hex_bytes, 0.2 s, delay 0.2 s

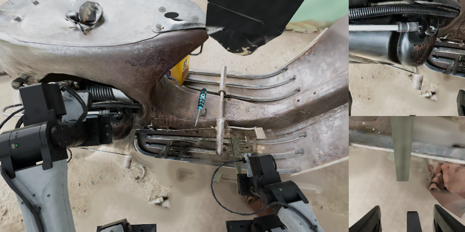R 257 766 139, -1 95 31, 100 0 4, 50. L -235 497 229, -3 86 50, 100 0 7, 98. Camera 1068, -1 88 48, 100 1 0

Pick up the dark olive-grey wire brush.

7D27F183380E7F38087E0800800800800800800000
